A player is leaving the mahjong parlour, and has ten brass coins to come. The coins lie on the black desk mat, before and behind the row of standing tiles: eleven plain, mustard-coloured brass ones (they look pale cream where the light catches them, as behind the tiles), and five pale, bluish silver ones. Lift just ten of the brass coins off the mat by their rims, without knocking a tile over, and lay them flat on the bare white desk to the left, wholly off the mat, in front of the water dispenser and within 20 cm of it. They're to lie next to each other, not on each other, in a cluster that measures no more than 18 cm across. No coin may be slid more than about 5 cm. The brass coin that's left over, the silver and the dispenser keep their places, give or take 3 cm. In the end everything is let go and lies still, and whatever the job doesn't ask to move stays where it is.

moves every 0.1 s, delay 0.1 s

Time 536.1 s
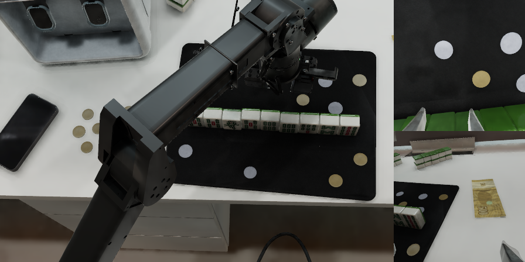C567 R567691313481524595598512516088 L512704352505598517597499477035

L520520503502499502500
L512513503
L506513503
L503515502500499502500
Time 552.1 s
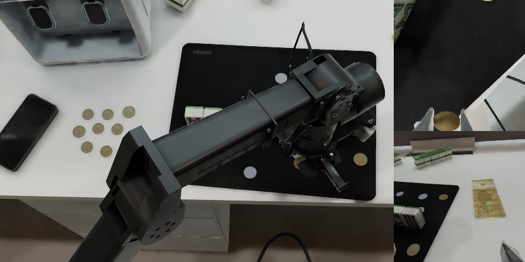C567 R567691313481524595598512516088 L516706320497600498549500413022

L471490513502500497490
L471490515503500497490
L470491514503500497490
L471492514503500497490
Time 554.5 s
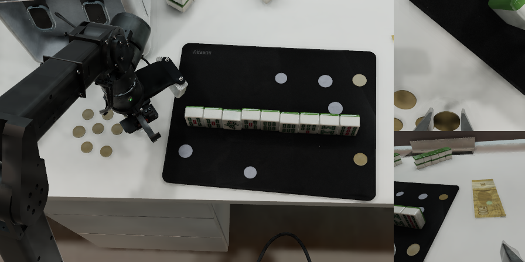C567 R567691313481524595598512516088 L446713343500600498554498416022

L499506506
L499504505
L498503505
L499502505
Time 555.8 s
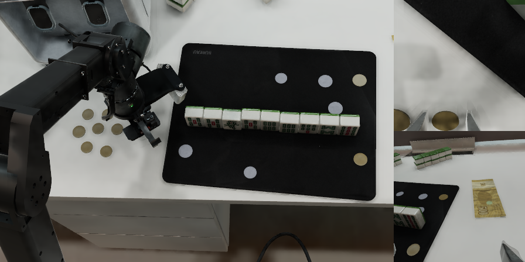C567 R567691313481524595598512516088 L446719343501600498554498416031

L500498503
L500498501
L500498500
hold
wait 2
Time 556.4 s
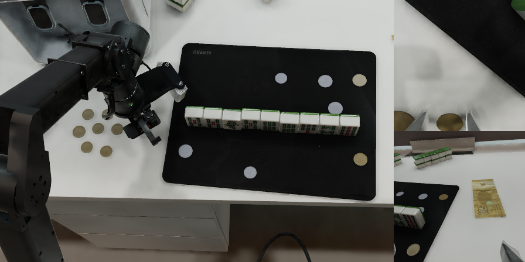C567 R567691313481524595598512516088 L446719344501600499554499416031

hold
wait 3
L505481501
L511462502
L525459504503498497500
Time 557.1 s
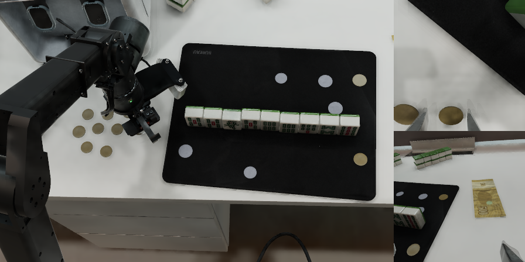C567 R567691313481524595598512516088 L447714345501600500553499415031

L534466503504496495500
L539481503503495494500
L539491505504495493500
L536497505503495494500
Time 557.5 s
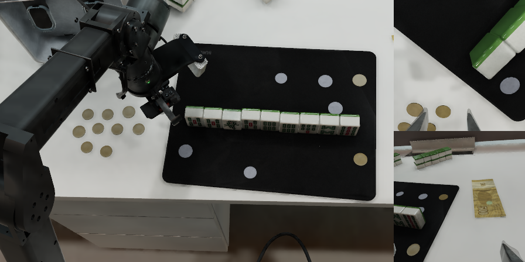C567 R567691313481524595598512516088 L459702347506600506556502417031

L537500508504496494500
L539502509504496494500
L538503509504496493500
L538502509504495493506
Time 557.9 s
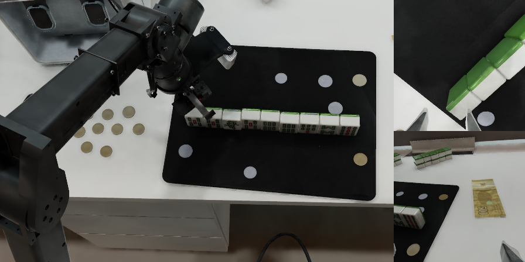C567 R567691313481524595598512516088 L471701349512599511559502419031

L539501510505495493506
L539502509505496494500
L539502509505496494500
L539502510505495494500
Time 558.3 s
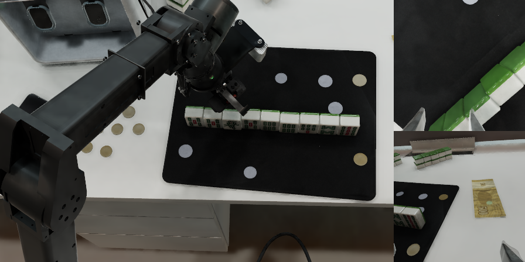C567 R567691313481524595598512516088 L487702351519597518563502422036

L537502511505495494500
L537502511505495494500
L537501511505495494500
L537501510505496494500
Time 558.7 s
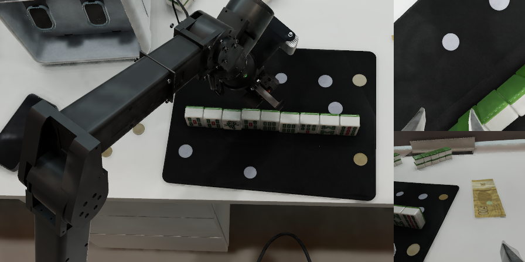C567 R567691313481524595598512516088 L499702353524594523566502425036

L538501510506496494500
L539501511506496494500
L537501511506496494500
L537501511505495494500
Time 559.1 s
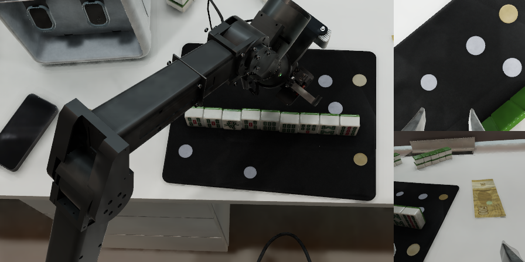C567 R567691313481524595598512516088 L515702356530590530569501428036

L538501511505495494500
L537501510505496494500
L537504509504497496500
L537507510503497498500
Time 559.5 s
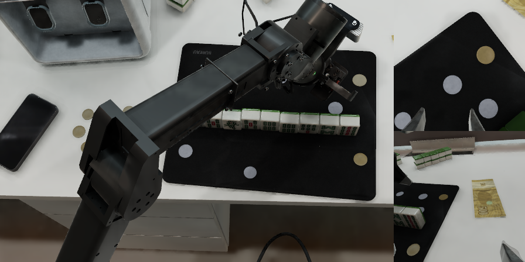C567 R567691313481524595598512516088 L529703359535586537572500431036

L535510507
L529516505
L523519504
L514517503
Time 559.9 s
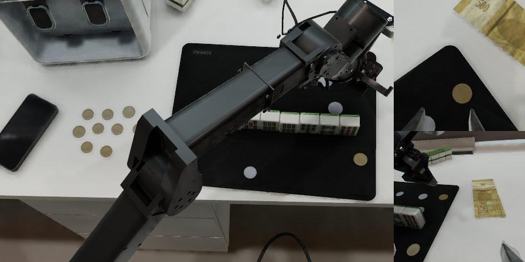C567 R567691313481524595598512516088 L543706362536585539573501432036

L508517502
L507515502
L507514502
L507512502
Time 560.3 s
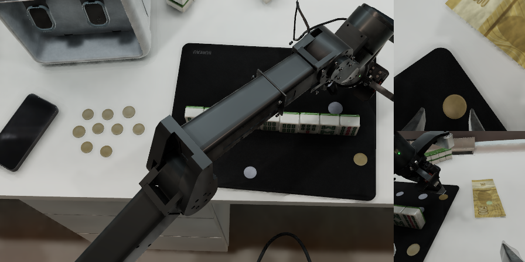C567 R567691313481524595598512516088 L545713362534586538573501432036

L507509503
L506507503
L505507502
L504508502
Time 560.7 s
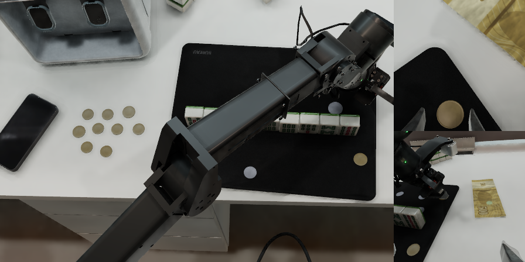C567 R567691313481524595598512516088 L547716362534586538573501432036

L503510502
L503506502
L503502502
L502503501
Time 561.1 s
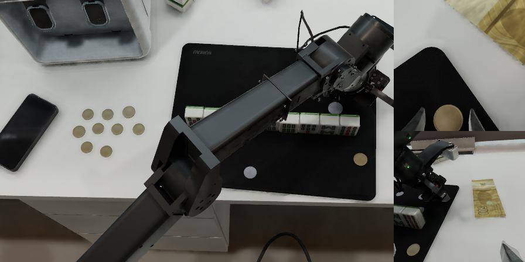C567 R567691313481524595598512516088 L547718362534586538573501432036

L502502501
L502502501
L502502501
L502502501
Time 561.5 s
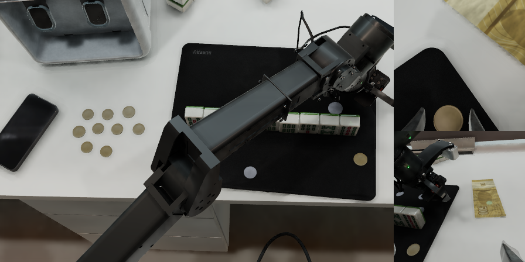C567 R567691313481524595598512516088 L547718362535586538573501432036

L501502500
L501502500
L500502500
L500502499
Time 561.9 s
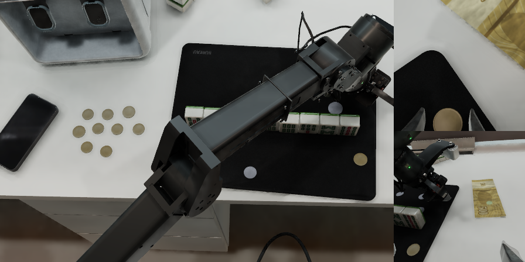C567 R567691313481524595598512516088 L547718363535585539574501432036

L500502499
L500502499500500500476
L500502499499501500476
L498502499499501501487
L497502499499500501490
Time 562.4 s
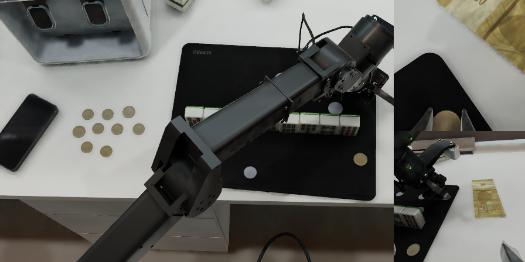C567 R567691313481524595598512516088 L548718363535585540574501432023

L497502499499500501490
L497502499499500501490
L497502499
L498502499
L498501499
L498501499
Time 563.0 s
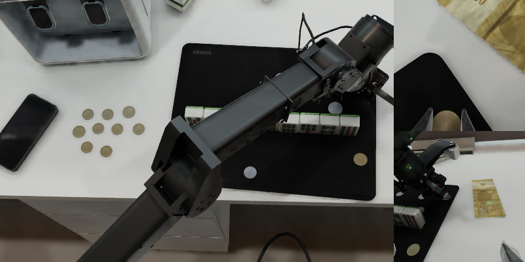C567 R567691313481524595598512516088 L548718363535585540574501432023

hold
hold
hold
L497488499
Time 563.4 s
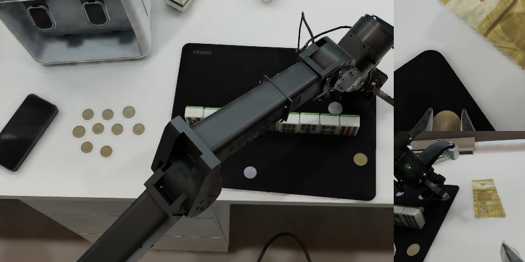C567 R567691313481524595598512516088 L548718362535585539574501432023

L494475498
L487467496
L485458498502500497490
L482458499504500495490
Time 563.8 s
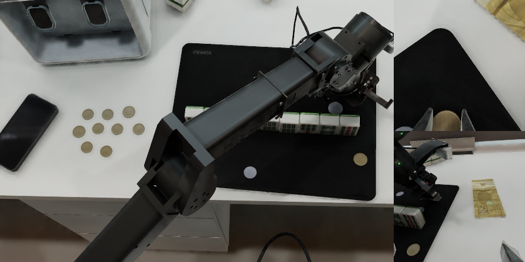C567 R567691313481524595598512516088 L541715360530589535574502433023

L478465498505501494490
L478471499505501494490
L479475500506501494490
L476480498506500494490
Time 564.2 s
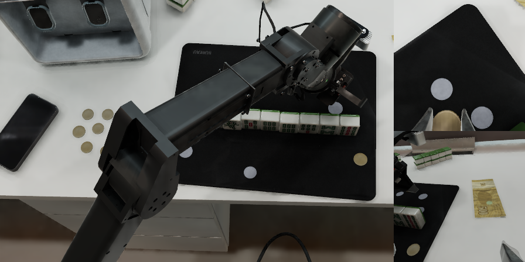C567 R567691313481524595598512516088 L529708357530589535574501433023

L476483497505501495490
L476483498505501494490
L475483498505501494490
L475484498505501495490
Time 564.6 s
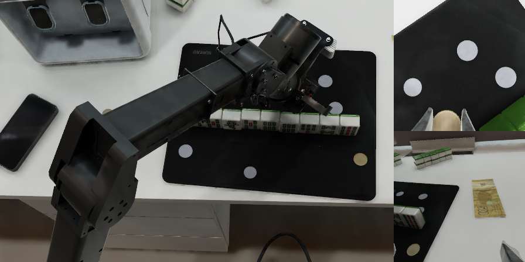C567 R567691313481524595598512516088 L515707353531589535574501433023

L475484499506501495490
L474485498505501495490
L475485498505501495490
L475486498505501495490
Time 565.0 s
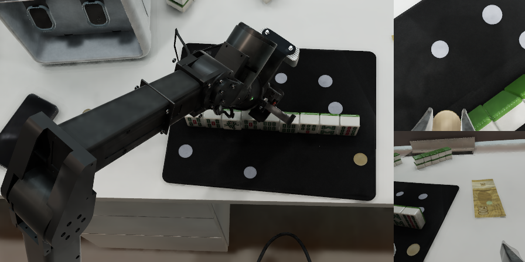C567 R567691313481524595598512516088 L501706350531588535574500433023

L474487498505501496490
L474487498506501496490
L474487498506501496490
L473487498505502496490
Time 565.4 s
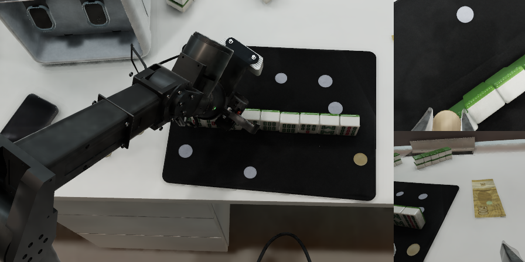C567 R567691313481524595598512516088 L489705347532588535575500433023

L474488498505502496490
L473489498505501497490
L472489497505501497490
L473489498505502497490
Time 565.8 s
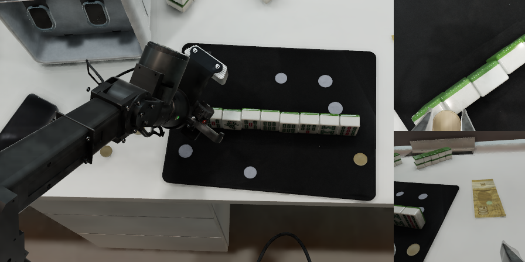C567 R567691313481524595598512516088 L475704343532588535575499433023

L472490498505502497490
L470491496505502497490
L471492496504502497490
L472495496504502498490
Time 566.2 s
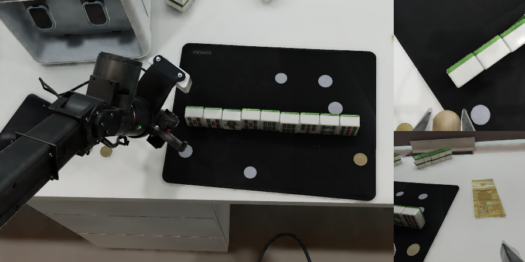C567 R567691313481524595598512516088 L461704340534587536575498434023

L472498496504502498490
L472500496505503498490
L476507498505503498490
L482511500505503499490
